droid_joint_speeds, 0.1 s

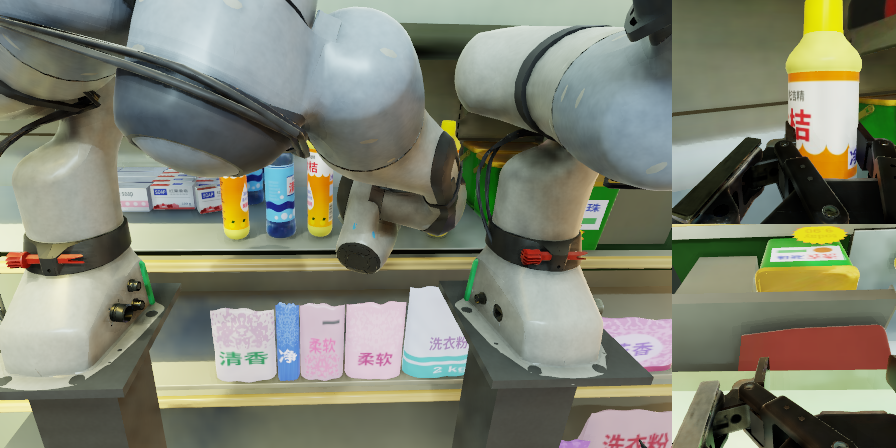R joints -16 -93 -34 -155 -23 95 -27, 141 -517 411, 50 -2 -86, 1 100 -1, 88. L joints 38 -75 -119 -130 93 137 -5, 351 -189 140, 92 -35 19, -35 -94 -5, 45. Camera -533 0 369, 92 -6 -38, -5 -100 2

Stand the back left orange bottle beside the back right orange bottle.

[0.00, 0.00, 0.00, 0.00, 0.00, 0.00, 0.00, 0.00, -0.23, 0.03, -0.02, -0.14, 0.03, 0.00, -0.06, 0.94]
